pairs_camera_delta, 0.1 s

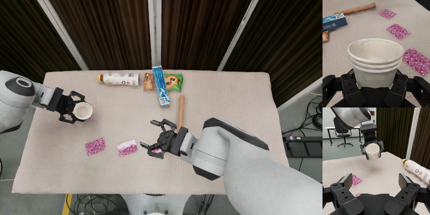R -55 97 755, -89 -30 34, 42 -84 35, 85. L -338 23 874, 73 37 58, -29 93 -23, 55. Camera 914, 1 -39 -92

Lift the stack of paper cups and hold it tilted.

R: position x=-46 y=-13 z=+20 rotation rx=-0.5 ry=+0.5 rz=+1.5 | L: position x=+17 y=-1 z=-3 rotation rx=-2.2 ry=+6.5 rz=-8.1
